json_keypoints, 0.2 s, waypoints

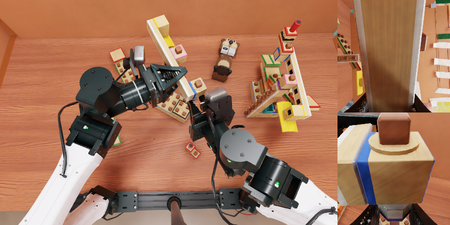R 254 -36 352, 90 38 -22, 39 -92 -3, 25. L 296 1 399, 41 -91 -2, -4 -4 100, 31. Camera 60 34 796, 34 -1 -94, -3 -100 0
{"right": {"points": [146.2, -82.3, 377.7, 245.4, -15.8, 352.4, 262.6, -57.1, 351.0]}, "left": {"points": [246.1, 110.2, 401.5, 294.5, -0.1, 424.9, 296.5, 1.7, 374.1]}}

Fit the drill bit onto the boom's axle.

{"right": {"points": [146.0, -82.6, 377.7, 250.2, -27.1, 353.6, 257.9, -45.6, 352.8]}, "left": {"points": [246.1, 110.2, 401.5, 295.1, 0.5, 409.4, 295.9, 1.2, 389.5]}}
